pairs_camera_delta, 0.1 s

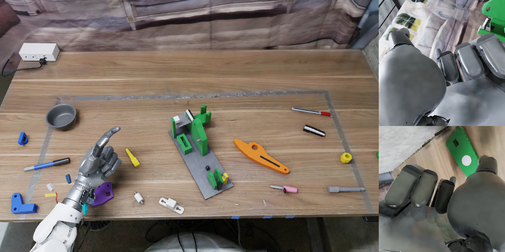R 672 75 965, 47 36 80, 31 78 -54, 56, tips -49 -129 237, -47 -198 238, -14 -141 137, 7 -140 130, 21 -146 122. L -206 31 803, 74 -57 -35, 19 -33 93, 60, tips -67 136 221, -67 208 221, -25 149 131, -6 151 126, 10 156 118. Camera 877, 0 -57 -82

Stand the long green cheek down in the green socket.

R: position x=+2 y=+3 z=+7 rotation rx=+0.0 ry=+0.0 rz=-0.1 grip=+2 thumb thumb_x=+0 thumb_y=-1 thumb_z=+0 index index_x=+0 index_y=+0 index_z=+0 | L: rotation rx=+0.0 ry=-0.1 rz=+0.1 grip=+2 thumb thumb_x=+0 thumb_y=+0 thumb_z=+0 index index_x=+0 index_y=-1 index_z=+0
